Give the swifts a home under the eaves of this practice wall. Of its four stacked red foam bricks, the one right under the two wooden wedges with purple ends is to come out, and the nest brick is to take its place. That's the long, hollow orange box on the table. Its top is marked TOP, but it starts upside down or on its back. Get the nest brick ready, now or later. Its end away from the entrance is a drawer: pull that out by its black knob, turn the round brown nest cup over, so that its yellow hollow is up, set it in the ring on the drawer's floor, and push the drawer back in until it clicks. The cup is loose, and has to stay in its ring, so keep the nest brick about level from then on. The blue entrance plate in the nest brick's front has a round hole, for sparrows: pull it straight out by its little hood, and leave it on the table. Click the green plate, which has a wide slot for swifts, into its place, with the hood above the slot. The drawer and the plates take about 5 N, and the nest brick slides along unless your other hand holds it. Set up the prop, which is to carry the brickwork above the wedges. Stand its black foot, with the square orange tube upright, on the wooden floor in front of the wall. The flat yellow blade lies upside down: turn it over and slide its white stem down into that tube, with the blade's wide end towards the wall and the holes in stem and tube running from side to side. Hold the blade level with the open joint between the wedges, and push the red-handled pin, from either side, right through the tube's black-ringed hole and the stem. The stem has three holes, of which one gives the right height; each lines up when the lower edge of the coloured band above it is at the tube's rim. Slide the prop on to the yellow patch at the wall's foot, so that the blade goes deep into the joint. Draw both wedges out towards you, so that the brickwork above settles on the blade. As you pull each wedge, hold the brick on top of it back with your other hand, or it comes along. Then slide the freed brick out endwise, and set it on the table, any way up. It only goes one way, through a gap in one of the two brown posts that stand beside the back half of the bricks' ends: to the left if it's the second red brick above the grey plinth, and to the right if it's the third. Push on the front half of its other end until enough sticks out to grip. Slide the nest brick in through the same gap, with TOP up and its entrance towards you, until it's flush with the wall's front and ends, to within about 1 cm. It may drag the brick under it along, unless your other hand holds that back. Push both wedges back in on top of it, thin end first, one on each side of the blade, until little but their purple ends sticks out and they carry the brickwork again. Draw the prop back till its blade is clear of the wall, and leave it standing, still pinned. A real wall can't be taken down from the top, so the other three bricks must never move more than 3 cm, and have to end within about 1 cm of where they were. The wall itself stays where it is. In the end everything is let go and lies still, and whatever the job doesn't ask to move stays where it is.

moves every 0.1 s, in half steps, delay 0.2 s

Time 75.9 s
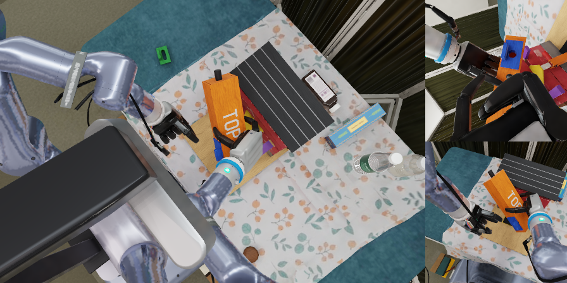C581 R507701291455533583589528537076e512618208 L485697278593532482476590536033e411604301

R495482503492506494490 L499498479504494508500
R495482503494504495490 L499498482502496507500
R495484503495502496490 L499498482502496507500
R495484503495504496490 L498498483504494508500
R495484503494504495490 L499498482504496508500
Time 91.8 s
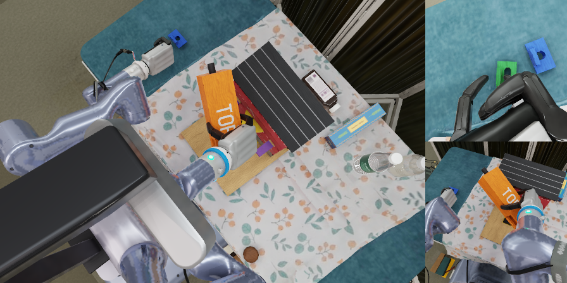C581 R504696291461544581592525530076e504613211 L447763369479590538594508533023e448688300

hold
L500514500
L500526500
L498530499
L499524502
L500520500
L500518500
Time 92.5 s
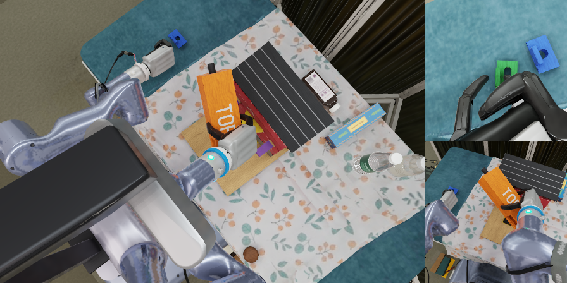C581 R504696291461544581592525530076e504613211 L447768370479590538594508532023e447691300

L500516500
L499514502
L500514500
L500514500
L500510500498500499473
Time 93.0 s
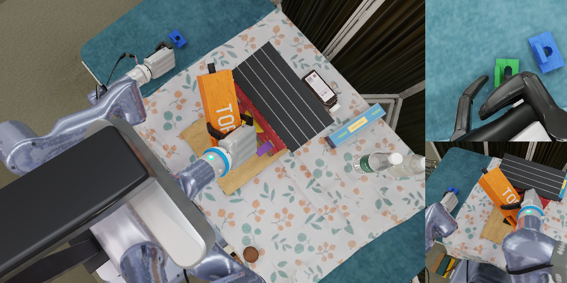C581 R504696291461544581592525530076e504613211 L447772370479590538594508532023e445693300

L499504502498500499473
L500500500500500500494
hold
hold
hold
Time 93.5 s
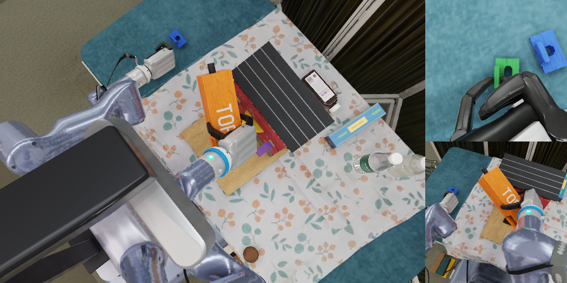C581 R504696291461544581592525530076e504613211 L447773370480590538594508532008e445693300

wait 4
L500472500
L501444498
L509444492496492492497
L512462479493486487497
L513480467490478484497
L517486463487474482497
L518490458485472480497
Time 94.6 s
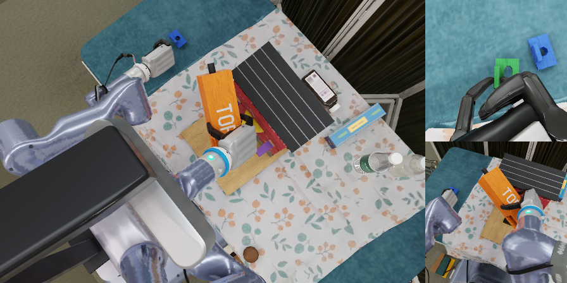C581 R504696291461544581592525530076e504613211 L449763364484594529590502544008e452684298

L515490458485470480497
L517490457483470479497
L519490457483472479497
L519488457482472481497
L518486455482470481497
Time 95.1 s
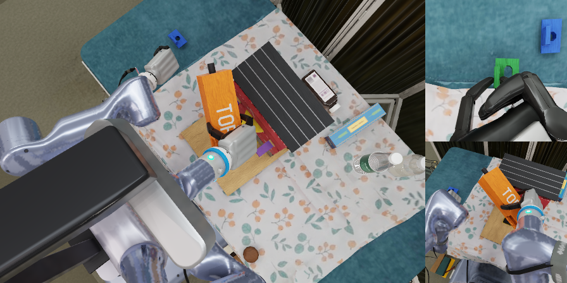C581 R504696291461544581592525530076e504613211 L453761354494599513577496564008e457674296

L519484457484470482497
L519484454482472481496
L519480454482472481496
L518480455481470482496
L521478455481470482496
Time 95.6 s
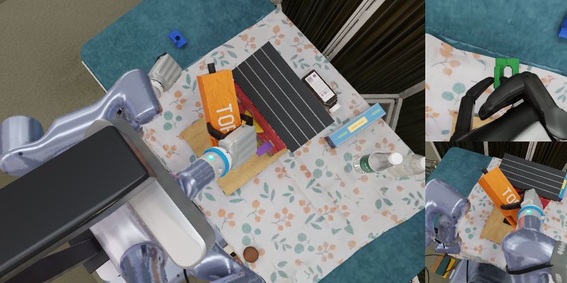C581 R504696291461544581592525530076e504613211 L457758342509600497557497582008e459660295

L521476455479472481496
L521474455478472483496
L519474457480472484496
L521472455478472483496
L519470451478472483496
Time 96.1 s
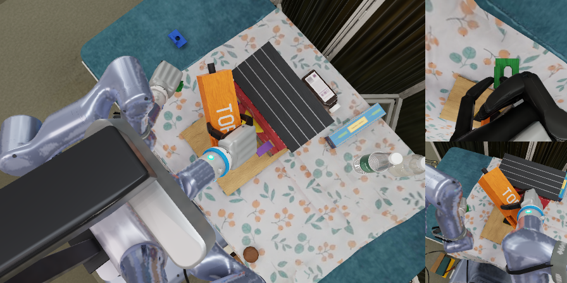C581 R504696291461544581592525530076e504613211 L463752328529594482533508594008e456644296

L520468452478472483496
L520468449478472483496
L519464451478472483496
L520462449477472484496
L520460449477472484496
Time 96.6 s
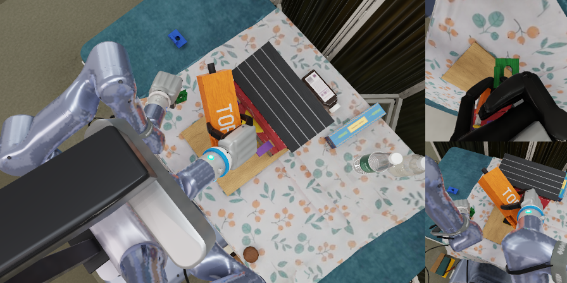C581 R504696291461544581592525530076e504613211 L468743315548584474511524596008e450631298

L520460449475472483496
L520458449475474483496
L520456449477474484496
L520454449477474484496
L520452449475474483496
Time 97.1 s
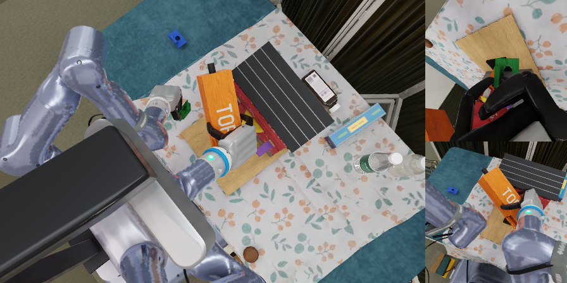C581 R504696291461544581592525530076e504613211 L472733302565570470494544590008e441620300

L520450449474472484496
L518450448474474484496
L522448451474474484496e457466496
L520446452474474484496e457468496
L522442451474472484496
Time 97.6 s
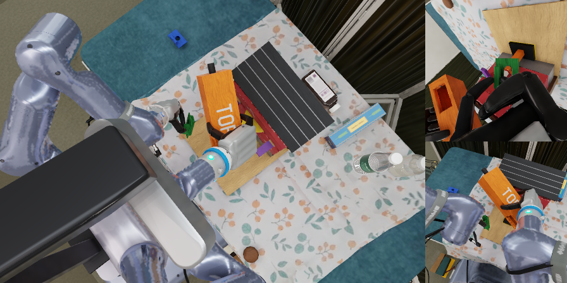C581 R504696291461544581592525530076e504613211 L477722290579555473483563576008e432613301

L522442451473474486496
L523440452473474486496
L523440452473474486496
L523442455474476487496
L525442456474476487496
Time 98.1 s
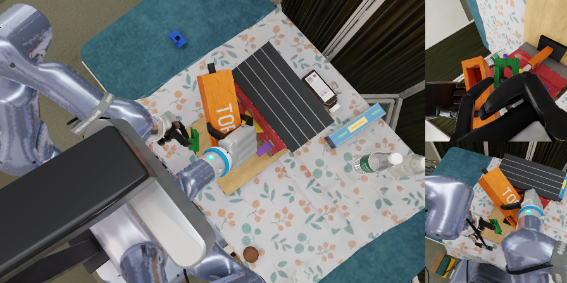C581 R504696291461544581592525530076e504613211 L482707276590538481477581554008e422607301

L523462475482484491496
L519484492491492495496
L516494502
L516496502497496500496
L514498501
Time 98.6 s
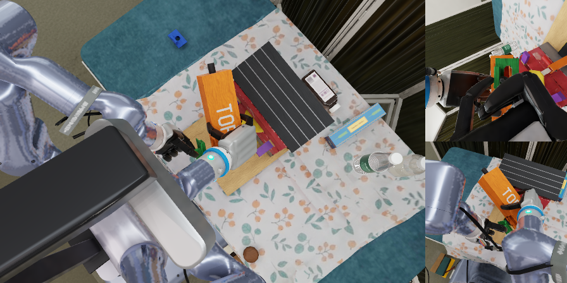C581 R504696291461544581592525530076e504613211 L487699271595530487477589540008e418606301

L513498503497496500496
L509498502
L506500502
hold
hold
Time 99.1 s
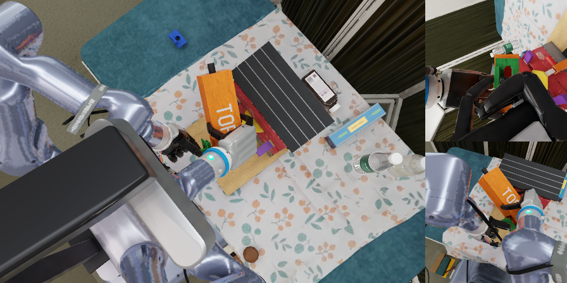C581 R504696291461544581592525530076e504613211 L490698270595530489477589538008e420607301

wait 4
L507500503497500498496
L515502507493498497496
L515502507495498496496
L510502503
L512502502
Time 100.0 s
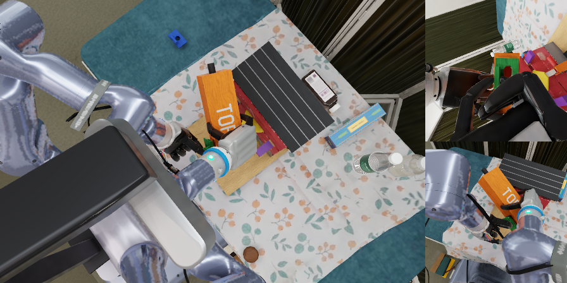C581 R504696291461544581592525530076e504613211 L492699271595528488478591536008e420608302

L515502504
L515502507
L515502507
L511500506
L509502505
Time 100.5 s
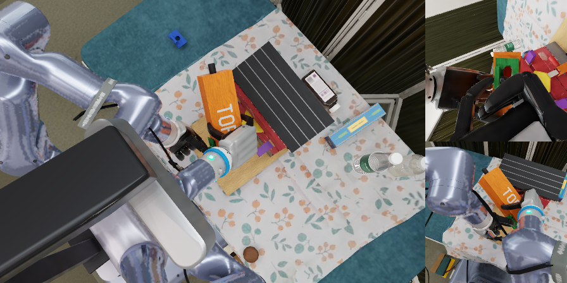C581 R505696291461544581592525530076e504613211 L495699272595528488478591536008e422609303

L515502507
L512500507
R493500502 L508500506
R492500504 L507498508
R493498502 L507498508
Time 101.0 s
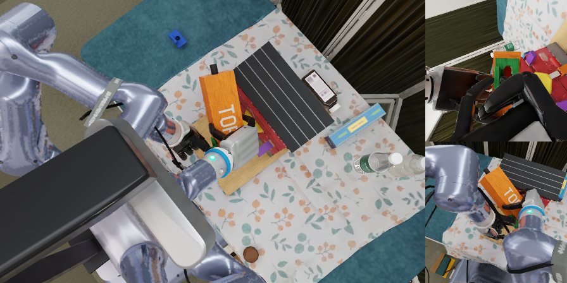C581 R506696291462544581592525529076e504613211 L496700272595528487478591536008e423609303

R493498502 L507498508
R493498502 L507498508
R493498502 L507498508
R493498502 L507498508
R493498502 L507498508
R493500502 L507498508
R492500504 L505498507
R490500503 L505498507
R492500501 L505498507
R492498501 L505498507
R492500501 L502498504
R492500501 L498496503
R493498502 L498496503501498498529
R496500502 L500498503500498500529
L503498502500500500517
L502498501500500500505
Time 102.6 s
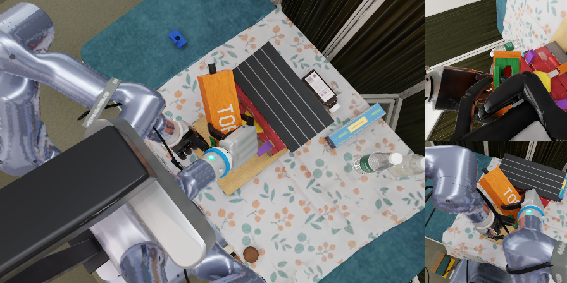C581 R504696291461544581592526530076e504613211 L496699272595528489477591536023e423609303

hold
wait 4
R508524483494494498490 L483496499
R513548467485488496490 L464492497
R519562457481486498490 L457488496
R513540474487490500490 L474490497
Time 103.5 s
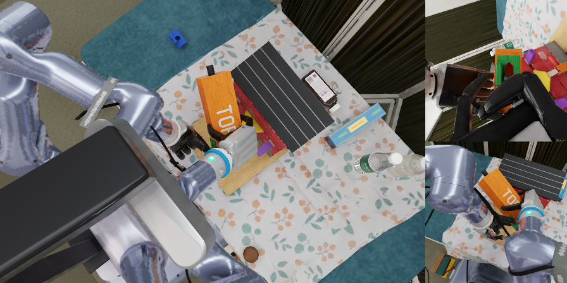C581 R505700288459548577591525533076e506614211 L492699272595529489477591536025e420608303

R512540472490492500490 L481494508501506496500
R513550467488488498490 L481494518499510494500
R516564454484486498490 L478494524499510494500
R510540472490492500490 L489496514499506494500
R508540471491492498490 L492500519499510494510
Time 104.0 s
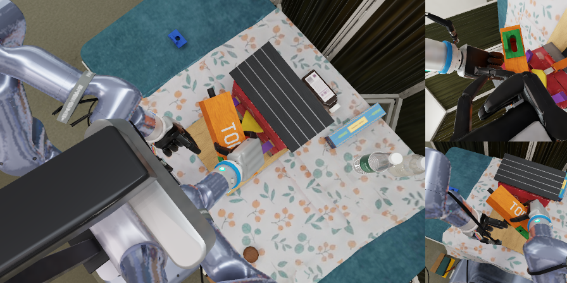C581 R509713280452558566587528540076e511618209 L486697275595526482482591537025e412607305

R509552466490488497490 L493500531499518492510
R512566456484486498490 L492502542499516489507
R508542471490490500490 L496500527499508492500
R506542474494492498490 L498502529501510493500
R505556468492488494490 L495504532502518488500
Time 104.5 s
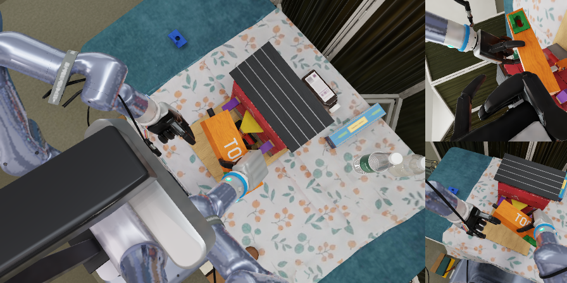C581 R512724272447564556584530545076e516624209 L483698281594520471491592538031e403608308

R505568458488488493490 L493506543500516487500
R504544473493492497490 L498504529499510492500
R506546479497492495490 L498506529502510491500
R512558479497490490490 L495508532503518487500
R511572470496488486490 L493512541504516485500
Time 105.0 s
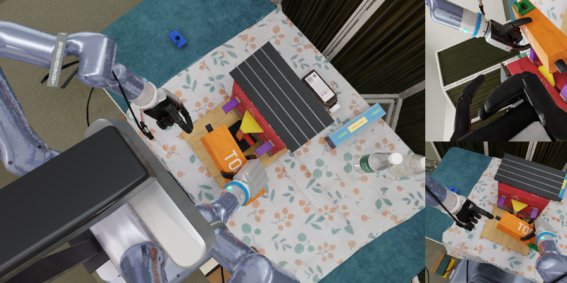C581 R513736266446569548581527552076e520635212 L482700288589513456506592539031e398611311

R515572478499490482490 L495516542505516484500
R520572485503490477490 L492520539505518484500
R516558490503492480490 L494518533504514485500
R513556490504494483490 L494524533507516482500
R515560497505494481490 L493534538510522478500
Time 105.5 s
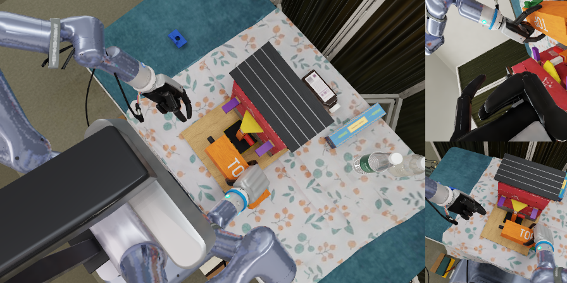C581 R517753261454578544580514559076e522654217 L479704297581505441525588541031e392617316

R511556493503498487490 L493542541513522477500
R504546495502500494490 L494546536513522477500
R501534498 L498550529516522477500
R501526498 L501554524517518478500e483564527
R501514498 L505558517522518479500e491560524
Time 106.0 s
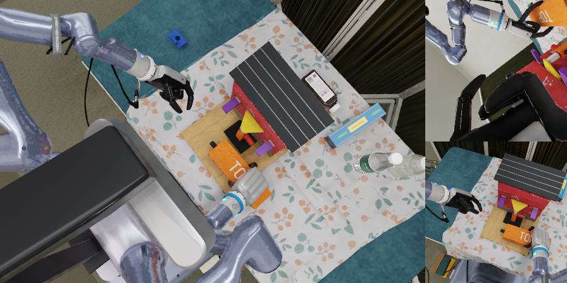C581 R519766261461580545579504561076e520670219 L477716305563499422554573543031e386632325

R502506497 L507562513523518480500
L509564507526520480500
L512566504526516480500
L515566497529516483500
L519566492531516484500
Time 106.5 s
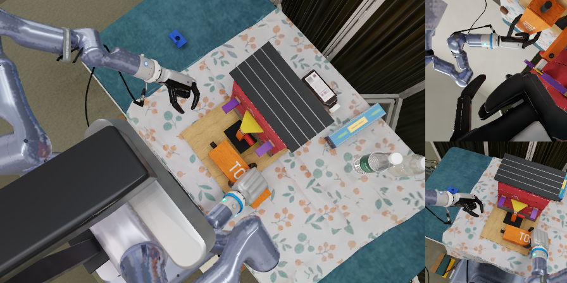C581 R519767261461580545579504561076e520672218 L478731307551506414571553546031e388645330

L524562486535516485500
L525562482533512488500
L527556476532508489500
L528554471532506492500
L519530482518502497500
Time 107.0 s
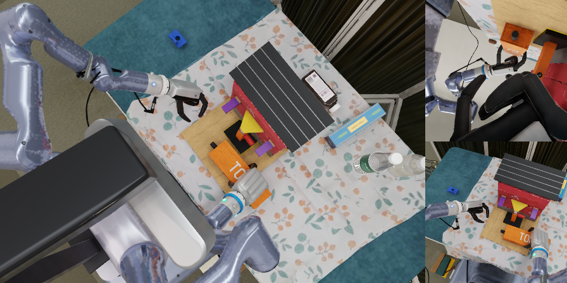C581 R519767261461580545579504561076e520672218 L483748304541528413582529549031e404652332

L517524483517500498500
L518528484524502499500
L517528473518502499500
L511516486511502499500
L510512488510502500500
